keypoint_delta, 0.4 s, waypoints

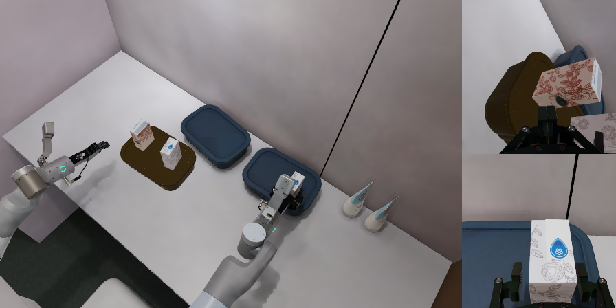R 190 994 494, 54 35 77, 82 0 -57, 51. L -403 977 642, 56 38 74, 59 -81 -3, 0. Camera 1120, 0 85 53, 100 0 0

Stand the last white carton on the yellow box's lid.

R501500501517500488483500512 L500500500500500500500500500
